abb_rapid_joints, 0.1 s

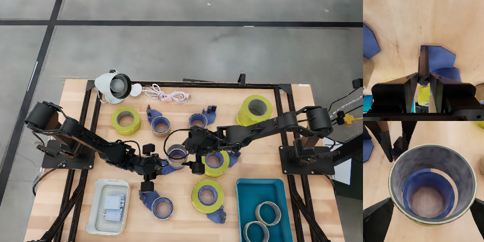R joints 3 106 62 -2 -1 0, -16 16 97, -3 69 -72, 100 4 0, 76. L joints -16 92 37 0 -11 -17, -73 116 43, 2 -57 -82, 100 4 -1, 19. Camera -305 20 1040, 42 1 -91, 2 -100 0
T_ROB_R: MoveAbsJ [3.1,106.3,61.8,-2.2,-0.6,-0.2], vmax, fine, tool0;
T_ROB_R: g_MoveTo 76.0;
T_ROB_L: MoveAbsJ [-16.1,92.3,36.5,0.0,-10.7,-16.9], vmax, fine, tool0;
T_ROB_L: g_MoveTo 18.5;

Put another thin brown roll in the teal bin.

T_ROB_R: MoveAbsJ [3.1,104.7,63.1,-4.7,-0.7,-0.2], vmax, fine, tool0;
T_ROB_R: g_MoveTo 35.5;
T_ROB_L: g_MoveTo 0.0;
